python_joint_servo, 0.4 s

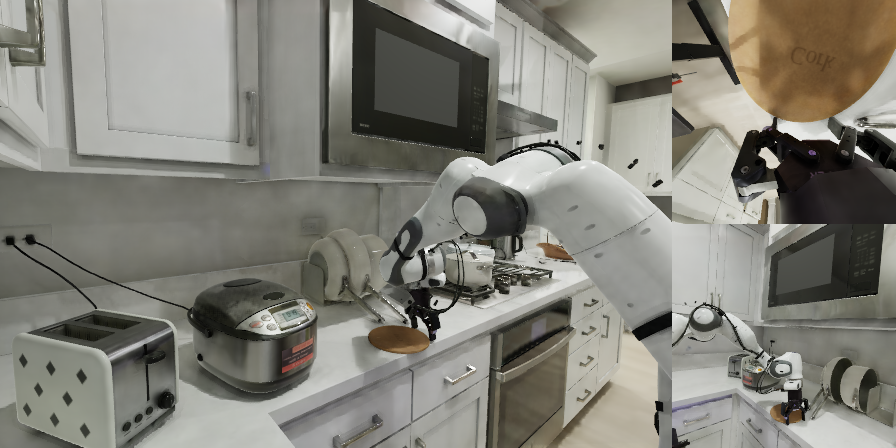R joints 18 39 -41 -101 15 132 79, 617 -246 4, -5 -19 -98, 96 -28 1, 87. Camera 1 592 440, 79 -61 -9, -62 -79 1
arm.servo_j([0.306, 0.683, -0.717, -1.771, 0.268, 2.312, 1.376])
arm.gripper.move(0.087)

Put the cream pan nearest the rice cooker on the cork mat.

arm.servo_j([0.363, 0.683, -0.713, -1.756, 0.299, 2.256, 1.531])
